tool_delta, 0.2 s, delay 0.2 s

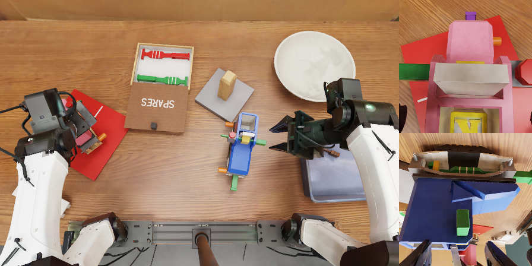R 199 627 182, -58 81 10, -17 1 -99, 44. L -356 655 230, -39 81 44, 74 0 67, 94. Camera 816, 1 95 30, 100 -1 0

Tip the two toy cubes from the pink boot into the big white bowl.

R500500500500500500499 L497501511500498501501
